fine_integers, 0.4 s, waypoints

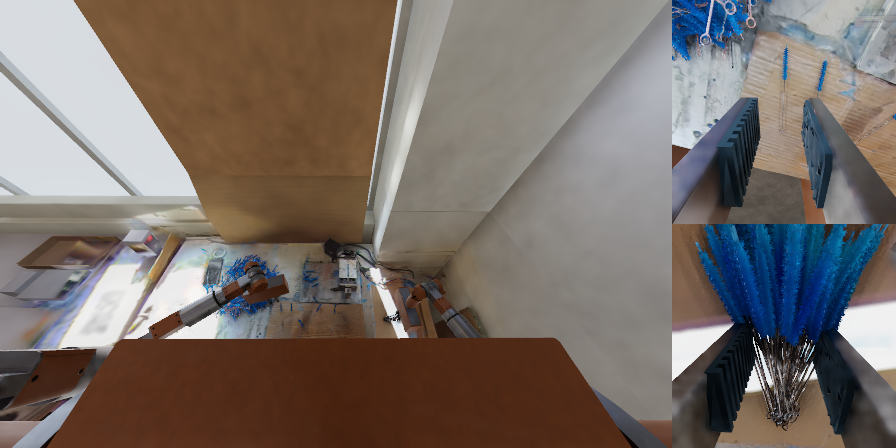R 320 -297 27, -1 0 -100, -100 -8 1, 32. L 360 278 144, 0 0 -100, 30 -95 0, 23. Base. Camera 60 0 985, 66 0 -75, 0 -100 -1
31967,-29710,2694,23083,-21208,-86,3226,35968,27843,14357,-31005,-4823,-21,2310,0,0,0

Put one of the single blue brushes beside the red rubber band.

32114,-29428,3154,23198,-21174,-52,6995,35966,27854,14353,-31004,-4825,-19,2239,0,0,3
